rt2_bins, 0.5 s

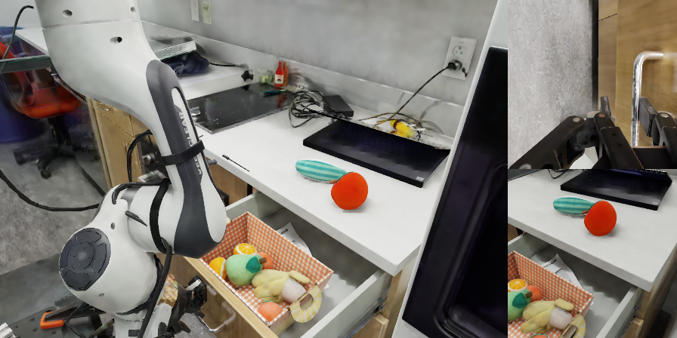R 353 -11 89, 43 20 -88, 89 7 45, 33. Camera 179 -447 695, 51 69 -51, 81 -59 0

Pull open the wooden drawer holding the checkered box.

0 127 128 131 128 128 128 161
